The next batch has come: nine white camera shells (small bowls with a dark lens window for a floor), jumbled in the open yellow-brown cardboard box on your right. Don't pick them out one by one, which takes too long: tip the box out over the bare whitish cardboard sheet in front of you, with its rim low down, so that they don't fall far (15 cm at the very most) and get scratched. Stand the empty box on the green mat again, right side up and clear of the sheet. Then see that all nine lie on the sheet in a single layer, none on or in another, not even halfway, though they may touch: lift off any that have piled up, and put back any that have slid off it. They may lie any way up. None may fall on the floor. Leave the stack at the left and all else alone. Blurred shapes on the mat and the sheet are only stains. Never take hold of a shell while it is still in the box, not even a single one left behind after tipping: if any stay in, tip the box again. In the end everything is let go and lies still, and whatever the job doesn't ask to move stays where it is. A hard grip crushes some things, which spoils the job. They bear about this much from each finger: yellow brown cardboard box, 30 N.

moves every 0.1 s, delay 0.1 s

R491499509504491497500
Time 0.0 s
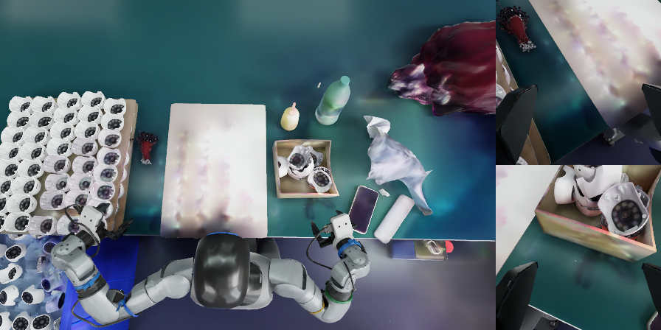C573 R556735277470559575594502535082e554731213 L406720281544559568586494449082e410709218

R483498518508482495500
R474497528513471491492
R469497533515466489492e512498518
R464496532517462485491e515495521
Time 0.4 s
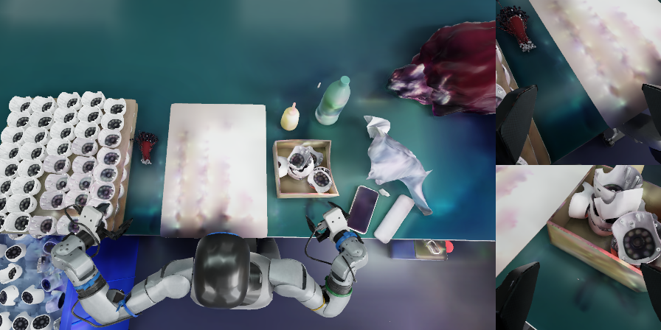C573 R550734284457553573583492555077e555732217 L406720281544559568586494449082e410709218

R461496529518461484494
R458495526519461482492
R459496523519463480495
R461499518518464477492
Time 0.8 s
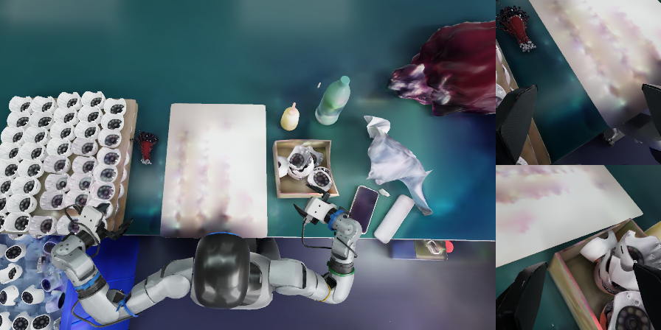C573 R537732294436548560547463580066e560731227 L406720281544559568586494449082e410709218

R464501514519465476494e512485531
R466504510519467474492e512481530
R467504509519467474495
R471505509519468473492
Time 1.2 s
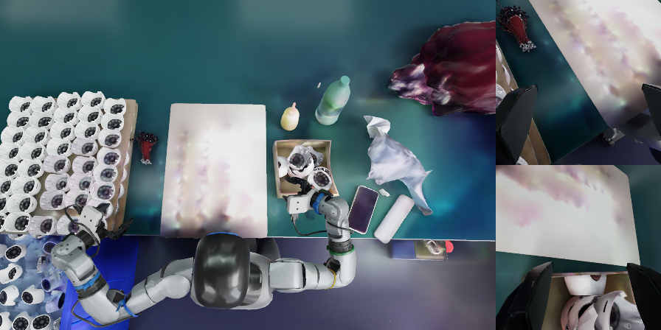C573 R524732300429556543498438578057e563726239 L406720281544559568586494449082e410709218

R477507508518470471494
R482512506517471469492
R485512507517471468495e499477531
R493513508515473466492e498473530
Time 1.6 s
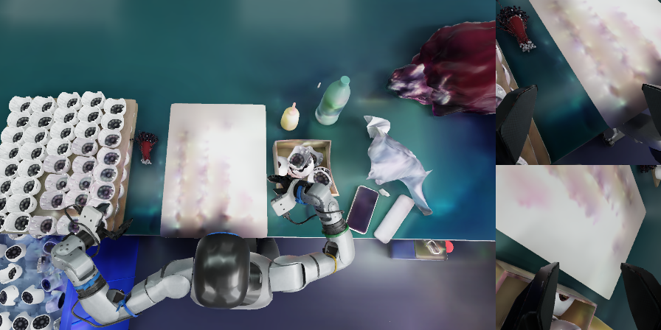C573 R515734303437570532451431553047e563722252 L406720281544559568586494449082e410709218

R500514509514475464494
R505514511512477464491
R510513513512479462493
R517509513508483463491e490475523
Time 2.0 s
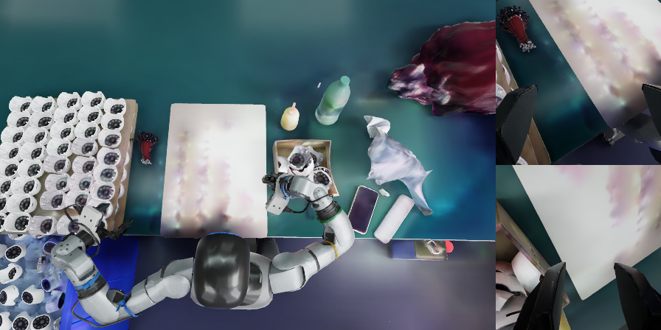C573 R514738306461587530414454521036e561714262 L406720281544559568586494449082e410709218

R522504513506487465494e491472519
R524503511503491470494
R520503509502493475500
R512499507502496485500
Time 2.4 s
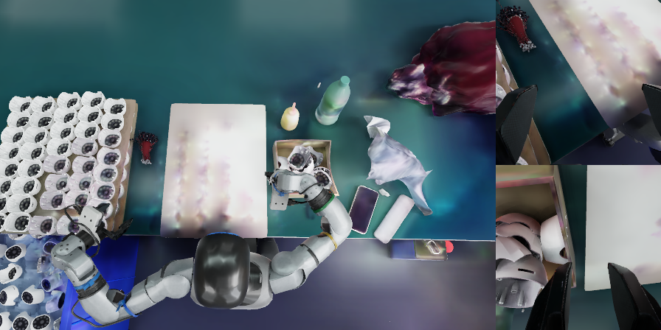C573 R521740310493595531400491504027e557707269 L406720281544559568586494449082e410709218

R505496505503498493500e498491503
R501495504e500493500
R499494504
R498493504
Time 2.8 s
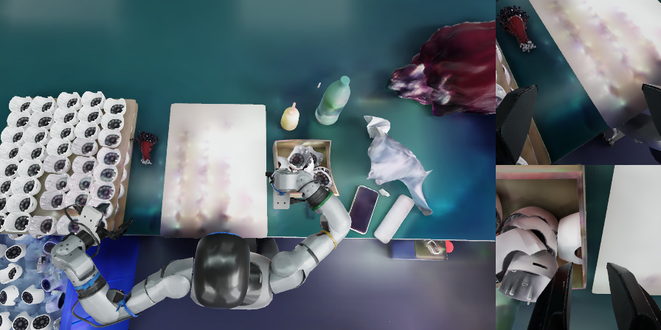C573 R523742310501595531400501501026e557705270 L406720281544559568586494449082e410709218

R498493504
R498494503
R499495502
R499497502
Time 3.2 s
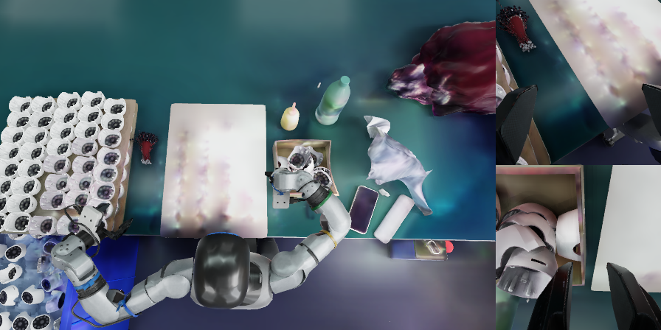C573 R523741311501594533400501501026e556705270 L406720281544559568586494449082e410709218

hold
hold
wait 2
R500504499
R500508498
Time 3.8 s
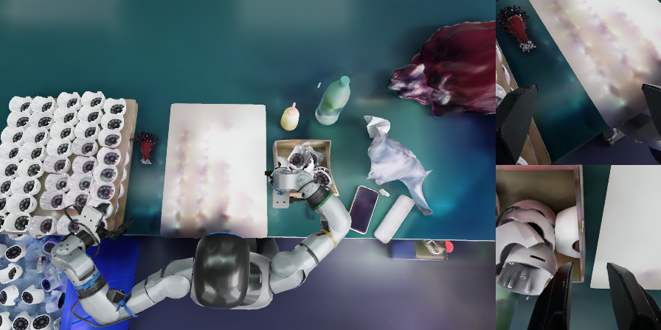C573 R523740311501594534400501501026e556705270 L406720281544559568586494449082e410709218

R501511497
R500512497e504495496
R500512497e504492496
R502514496
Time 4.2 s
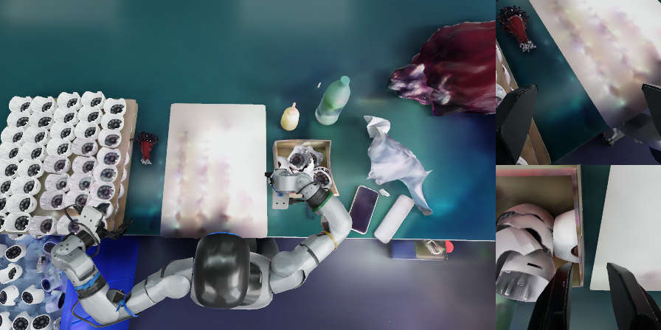C573 R523742311500594535400500501026e557705269 L406720281544559568586494449082e410709218

R500516495498501500500
R501514496
R501514496
R500514496e502498498
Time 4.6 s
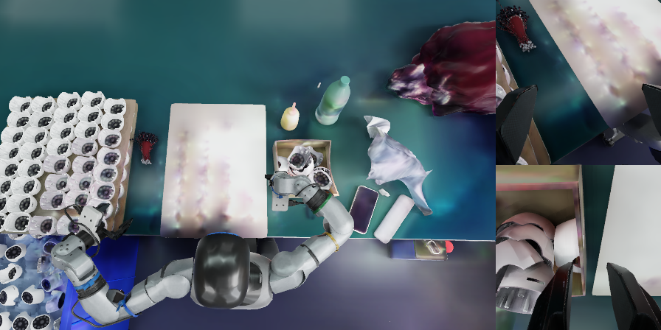C573 R523747310501594534400500503026e558705268 L406720281544559568586494449082e410709218

R500514496e502497498
R501514496
R501515496
R501514498
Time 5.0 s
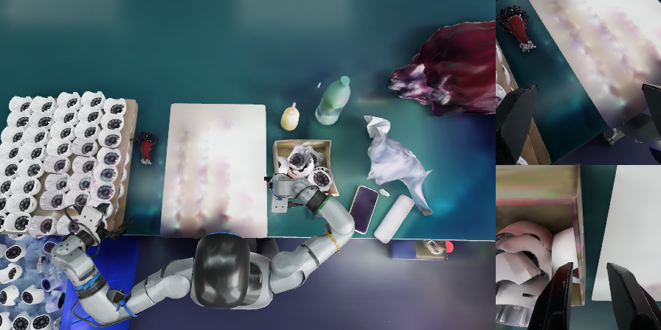C573 R523750309500594534400500502026e558705268 L406720281544559568586494449082e410709218

R500514499
R500514500
R501514501
R501514502
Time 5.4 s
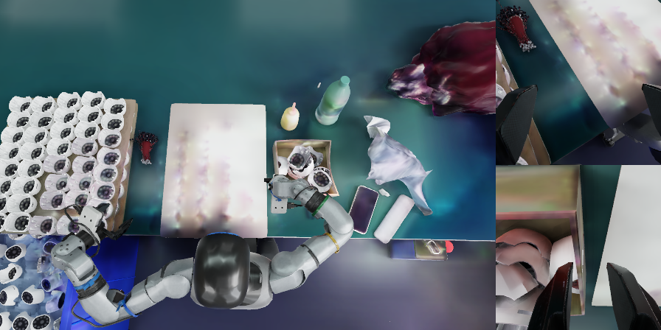C573 R522754310500594534400500502026e558706268 L406720281544559568586494449082e410709218

R501514502
R502514502
R501514501
R501514501
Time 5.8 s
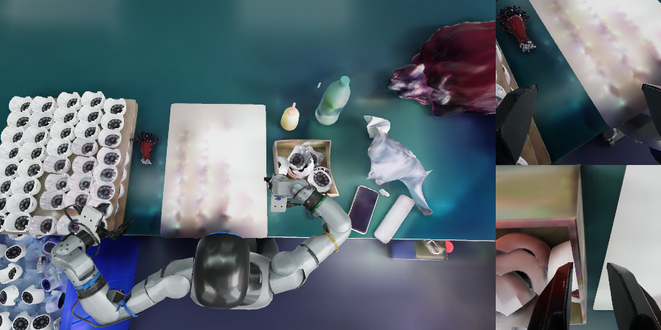C573 R523758311500594534400499503026e557708269 L406720281544559568586494449082e410709218

R501514501
R501514501
R501511500
R501507499
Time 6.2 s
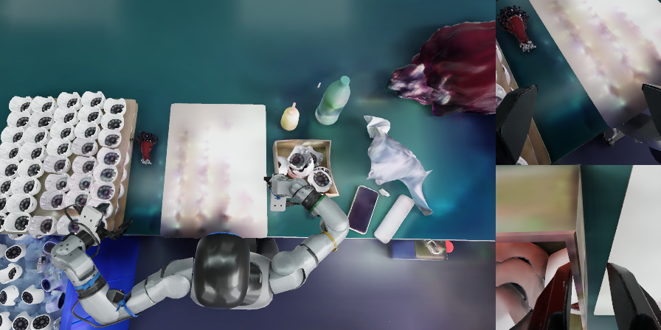C573 R523761312500594534400500503026e557710269 L406720281544559568586494449082e410709218

R501504498
R500504497
R500503497
R500503497
R500503497
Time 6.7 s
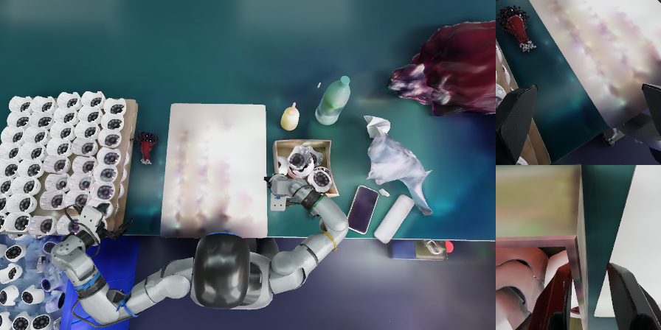C573 R523762313501594534400500503026e556711269 L406720281544559568586494449082e410709218

R500502498
hold
hold
R500500500500500500491
R500500500500500500491
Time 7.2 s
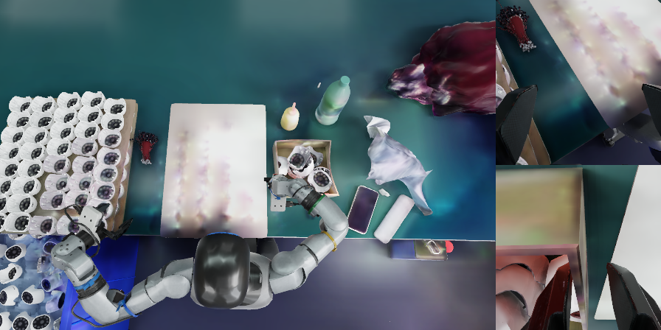C573 R523763312501594533400500503024e556711269 L406720281544559568586494449082e410709218

R500500500500500500487
R500500500500500500492
hold
hold
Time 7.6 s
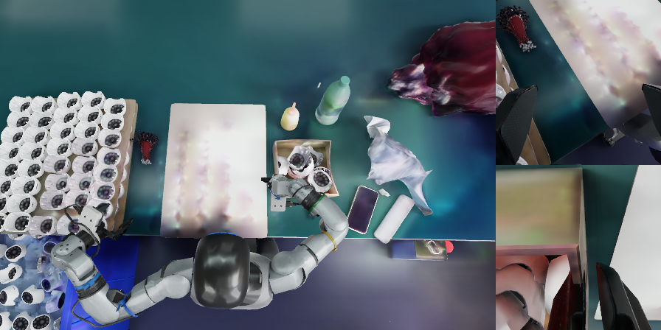C573 R523763312501594533400500503010e556711269 L406720281544559568586494449082e410709218

hold
hold
R500500500500500500495
R500500500500500500495
hold
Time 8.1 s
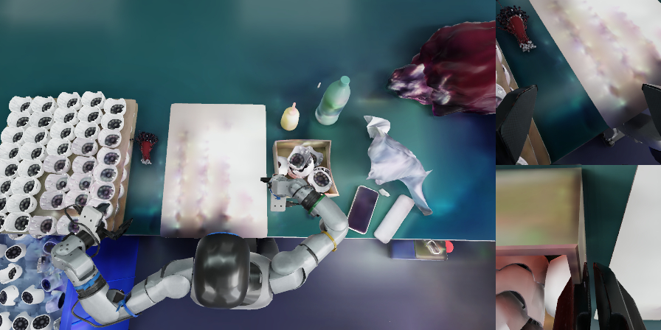C573 R523763312501594533400500502005e556711269 L406720281544559568586494449082e410709218

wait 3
R500495499
R499491500
R496484500
R494479501
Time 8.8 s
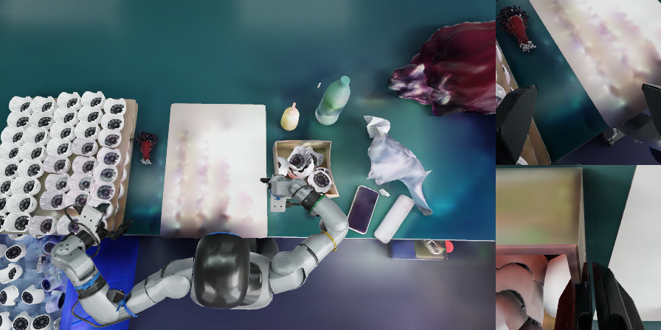C573 R522762311501595533400500502004e556710269 L406720281544559568586494449082e410709218

R496483502
R499489504
R501493504
R501493504
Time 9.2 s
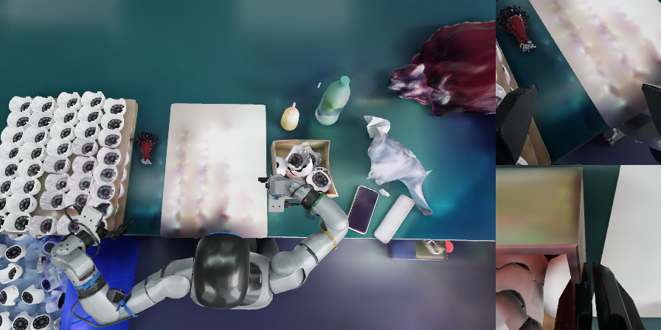C573 R521759311501595532400500501004e556709270 L406720281544559568586494449082e410709218

R501493505
R501493505
R501495504
R501498502
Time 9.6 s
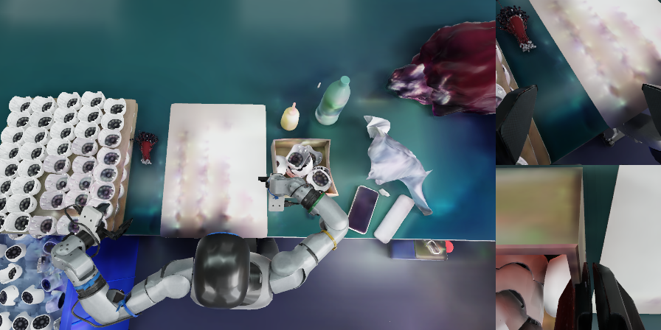C573 R521758311501594533400500502004e556709270 L406720281544559568586494449082e410709218

hold
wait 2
R489499499
R477498498500499501497
R458497496499498503497
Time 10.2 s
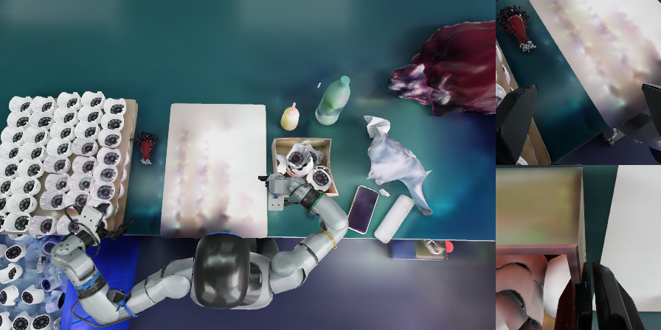C573 R520757312501594534400500503004e555709271 L406720281544559568586494449082e410709218

R450498494499498502497
R441498492499498502497
R439497492499499502497
R437497492499499502497e453496523
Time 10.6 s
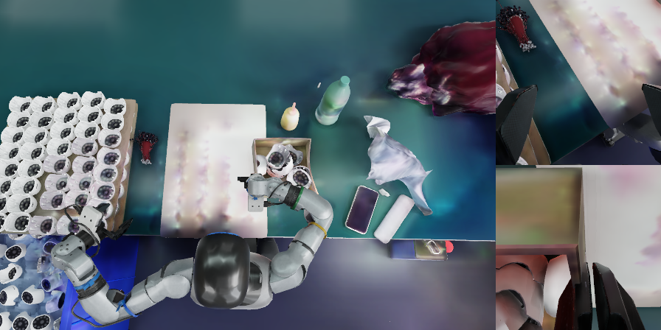C573 R500755311497594534400497500004e544712278 L406720281544559568586494449082e410709218

R439498494499499501497e450490519
R439500493499499501497
R438502491
R439498493499499502497
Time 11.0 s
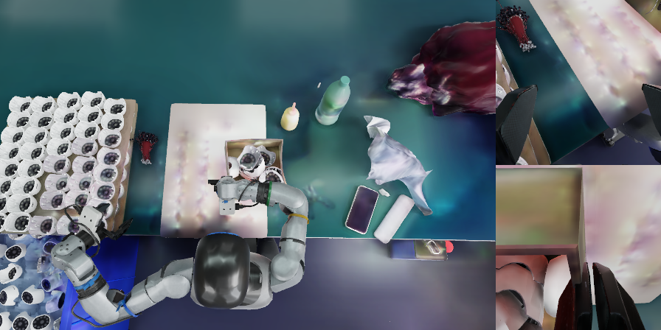C573 R477753308493594534400493497004e526710285 L406720281544559568586494449082e410709218

R440495494499498503497
R442487490498494509497e458483494
R443479485497491514497e469481493
R454468492496494521497
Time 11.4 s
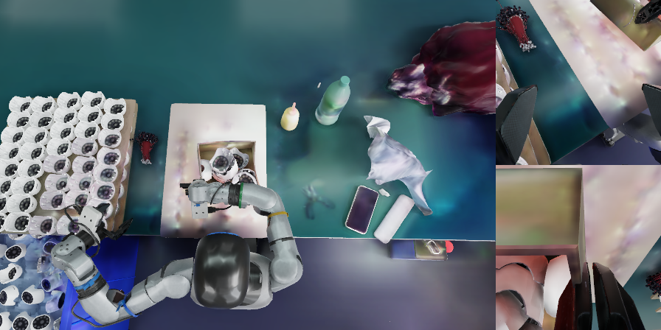C573 R455748305484593533401486492004e509706284 L406720281544559568586494449082e410709218

R459463497494498527497
R473458507495502531497
R481457511496504533497
R496461512496504533497
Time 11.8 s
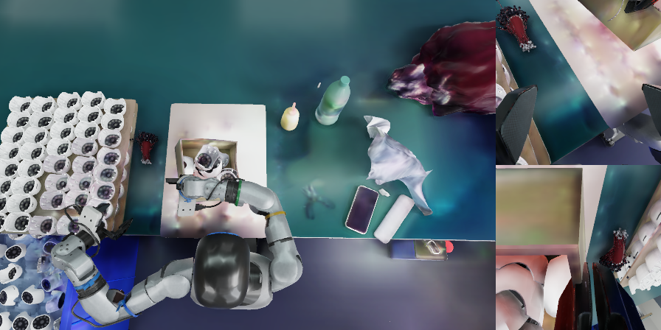C573 R443736306456585528410456493004e509703284 L406720281544559568586494449082e410709218

R503465511497504533497
R509466511498504534497
R508464510499504535497
R510469506501503535497
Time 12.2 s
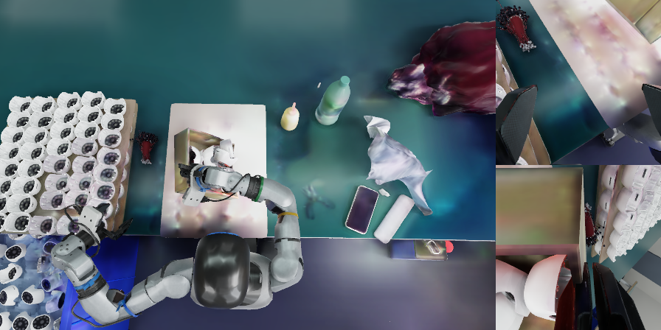C573 R447726312430566529432427504004e521709285 L406720281544559568586494449082e410709218

R514473505502503535497
R518481501503502533497
R520486499503501532497
R517489496503500530497
